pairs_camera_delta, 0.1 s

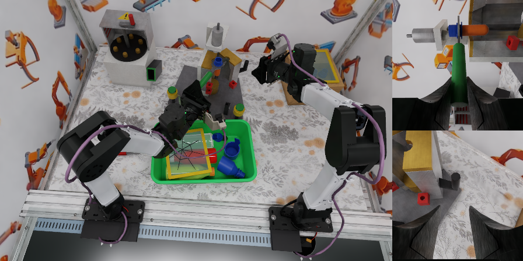R 232 -229 894, -54 -51 67, 82 -50 28, 42. L 7 -150 807, 54 -75 37, 0 45 90, 20. Camera 850, 1 -47 -88

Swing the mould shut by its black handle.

R: position x=+0 y=+0 z=+0 grip=-1 | L: position x=+10 y=-11 z=+15 rotation rx=-1.7 ry=-0.6 rz=+0.9 grip=-16
